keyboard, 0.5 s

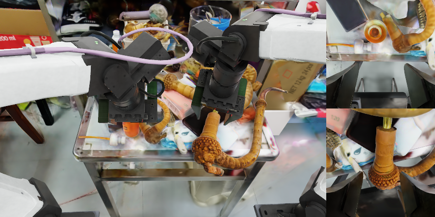R 138 442 379, 7 95 32, 96 2 -28, 62. L -67 436 360, -1 83 55, 100 0 2, 75. Camera 556, 2 74 67, 100 -3 0

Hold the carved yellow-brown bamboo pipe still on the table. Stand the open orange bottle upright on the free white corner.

R> a1 w1 x1
